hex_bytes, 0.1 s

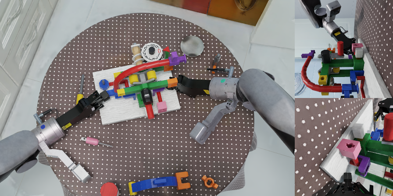R 63 1050 389, -79 56 26, -53 -83 18, 0. L -113 1010 344, 82 0 58, 0 100 -1, 12. Camera 1075, 0 95 32, 100 0 0

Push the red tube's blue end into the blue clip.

7FA7EE819800800800FFF800800800800800800FFF
